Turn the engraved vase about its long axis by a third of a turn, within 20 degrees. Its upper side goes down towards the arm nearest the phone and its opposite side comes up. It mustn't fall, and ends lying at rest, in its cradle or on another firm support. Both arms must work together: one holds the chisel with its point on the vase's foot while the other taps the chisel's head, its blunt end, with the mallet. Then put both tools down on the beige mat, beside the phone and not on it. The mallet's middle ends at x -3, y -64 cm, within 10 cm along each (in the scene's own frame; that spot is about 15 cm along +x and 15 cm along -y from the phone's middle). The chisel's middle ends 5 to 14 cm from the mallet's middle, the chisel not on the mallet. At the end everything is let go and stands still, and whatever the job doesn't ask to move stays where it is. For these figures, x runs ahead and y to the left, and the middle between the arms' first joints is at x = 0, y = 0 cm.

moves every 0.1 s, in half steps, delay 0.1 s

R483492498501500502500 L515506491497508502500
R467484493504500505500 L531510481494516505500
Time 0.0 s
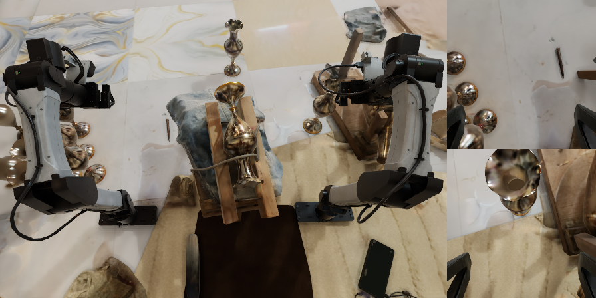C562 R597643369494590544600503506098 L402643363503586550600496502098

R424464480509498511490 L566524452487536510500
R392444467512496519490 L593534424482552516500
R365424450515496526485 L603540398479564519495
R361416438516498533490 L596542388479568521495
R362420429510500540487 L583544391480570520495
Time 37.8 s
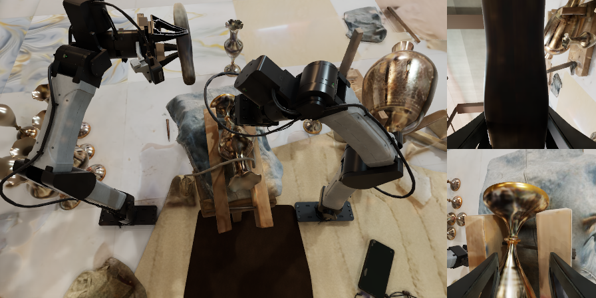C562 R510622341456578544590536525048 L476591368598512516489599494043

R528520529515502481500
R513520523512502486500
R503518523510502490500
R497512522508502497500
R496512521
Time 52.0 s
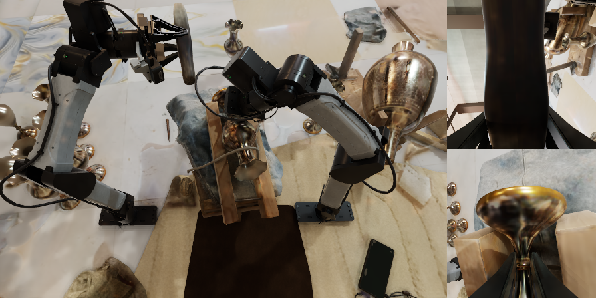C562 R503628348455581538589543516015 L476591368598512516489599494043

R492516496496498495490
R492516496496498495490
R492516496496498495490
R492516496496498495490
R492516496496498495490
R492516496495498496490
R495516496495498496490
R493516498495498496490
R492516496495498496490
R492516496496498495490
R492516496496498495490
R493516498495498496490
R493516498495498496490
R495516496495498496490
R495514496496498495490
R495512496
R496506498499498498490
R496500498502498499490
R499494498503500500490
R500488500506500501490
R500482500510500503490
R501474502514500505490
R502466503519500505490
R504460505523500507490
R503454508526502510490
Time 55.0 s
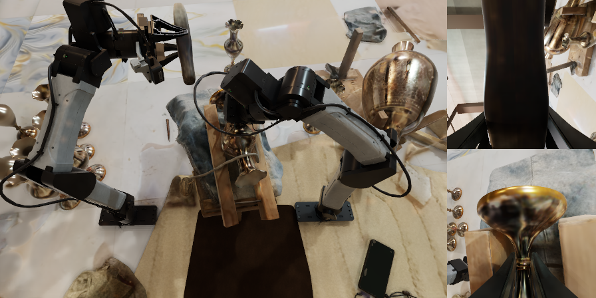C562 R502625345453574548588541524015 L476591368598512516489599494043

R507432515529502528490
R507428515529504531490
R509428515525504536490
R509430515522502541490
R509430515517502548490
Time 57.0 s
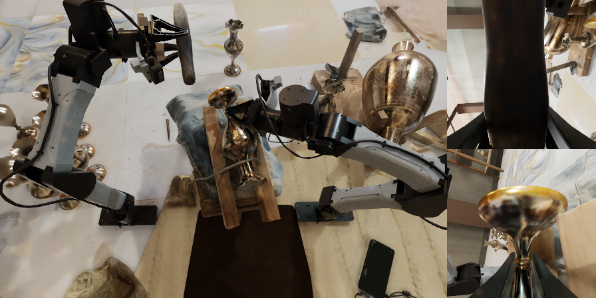C562 R504623343414526544539589523015 L476591368598512516489599494043

R515446516509506518490
R515446516511508517490
R515446516511508517490
R515448516511508517490
R514448515511506517490
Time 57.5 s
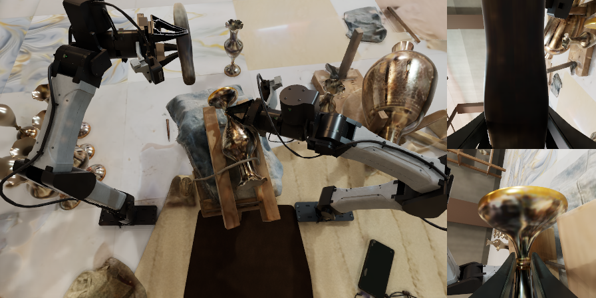C562 R504622344414525544538590523015 L476591368598512516489599494043

R513450513509506515490
R512454506508504514490
R509458498507502512490
R508462497506502511490
R505466496503502510490
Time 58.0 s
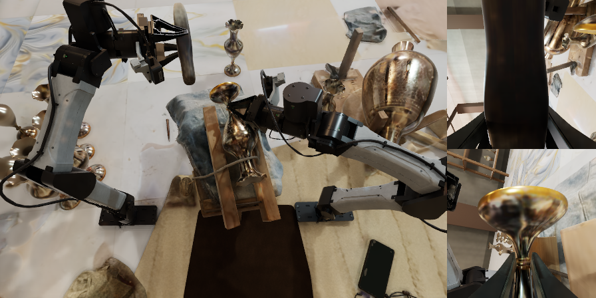C562 R505620346414521547536590525015 L476591368598512516489599494043

R500474497502500509490
R498480497500498507490
R498482497502498506490
R498484494
R499488496
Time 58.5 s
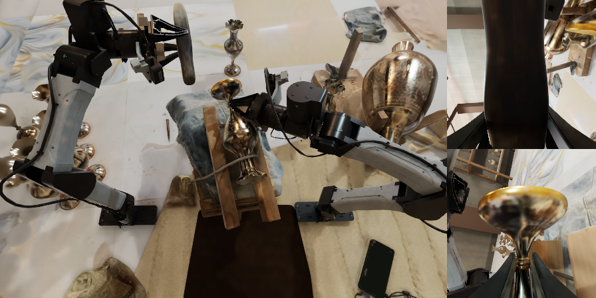C562 R506618346414519548534590526015 L476591368598512516489599494043

R500492497
R500496497
hold
hold
hold
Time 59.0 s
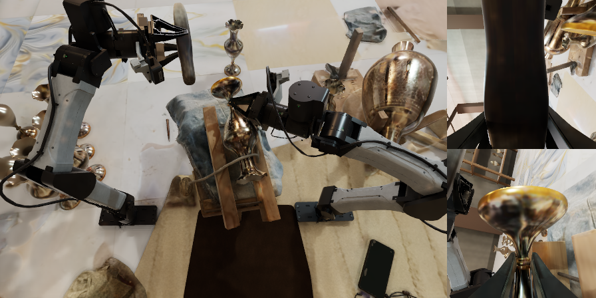C562 R506616346414517548533591527015 L476591368598512516489599494043

hold
R500500497
R499502496
R501504492
R502506486
R500510480502498499490
R499516478
R499524483
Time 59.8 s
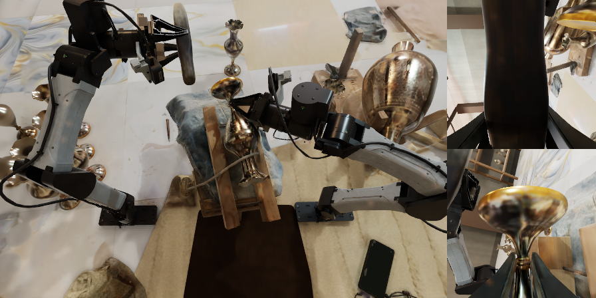C562 R507614342413514546530591529015 L476591368598512516489599494043

R498532484
R498538484500502493490
R498540484500502493490
R499540488498502494490
R497536492498504494490
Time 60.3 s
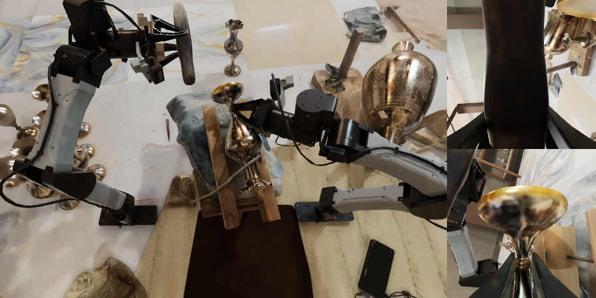C562 R507614338412513546529591530015 L476591368598512516489599494043

R495536496498504494490
R494538499498502494490
R496542501498502494490
R496544501498502494490
R494540502498502494490
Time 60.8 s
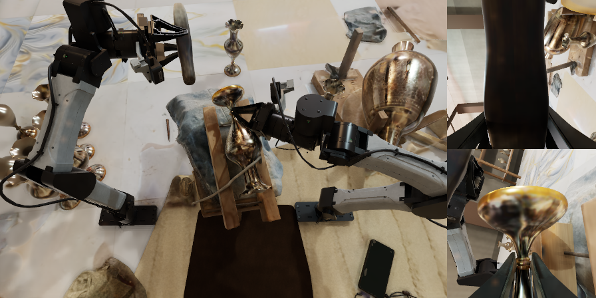C562 R507616338412513546529591530015 L476591368598512516489599494043

R494540502498502494490
R494536502498502494490
R494538502497502492490
R494536502497502492490
R494536502497502492490
